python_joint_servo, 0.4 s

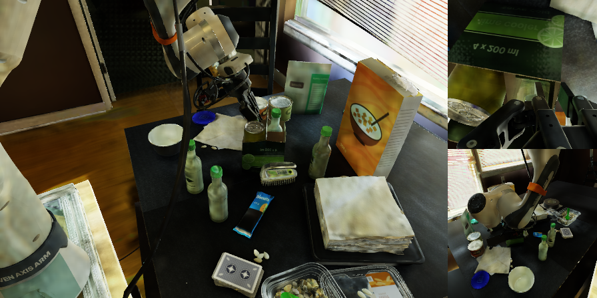R joints 10 39 17 -107 -63 127 110, 605 163 106, 27 -49 -83, 66 72 -21, 22. Camera 144 -402 623, 39 66 -65, 85 -53 -3
arm.servo_j([0.166, 0.676, 0.295, -1.875, -1.092, 2.223, 1.927])
arm.gripper.move(0.022)

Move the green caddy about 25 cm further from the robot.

arm.servo_j([0.164, 0.675, 0.290, -1.883, -1.096, 2.261, 1.924])
